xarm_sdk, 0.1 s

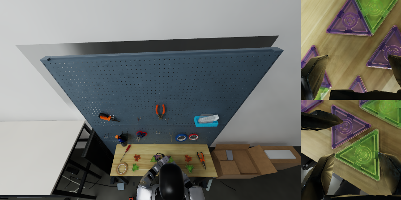R 199 -73 28, 39 32 -86, 54 -84 -7, 59. L 264 5 21, 38 -34 -86, -79 -60 -11, 81. Camera -51 79 1237, 69 5 -73, 3 -100 -4
right.set_servo_cartesian([199.2, -72.8, 27.9, -175.4, -30.0, 30.2])
right.set_gripper_position(613)
left.set_servo_cartesian([264.1, 5.0, 21.4, -172.4, -29.7, -56.7])
left.set_gripper_position(837)

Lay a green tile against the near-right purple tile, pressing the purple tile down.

right.set_servo_cartesian([199.6, -70.9, 22.2, -175.5, -30.2, 29.8])
right.set_gripper_position(507)
left.set_servo_cartesian([264.1, 5.0, 21.4, -172.5, -29.7, -56.7])
left.set_gripper_position(850)
